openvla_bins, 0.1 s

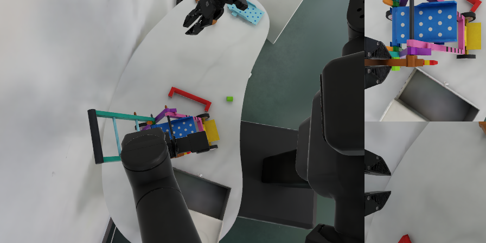R 25 -347 913, -58 28 76, 27 95 -15, 28. L -63 112 724, 0 24 97, 23 95 -23, 12. Camera 963, 0 -24 -97

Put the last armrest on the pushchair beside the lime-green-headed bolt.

130 123 131 129 131 128 67 128 128 128 128 128 128 0
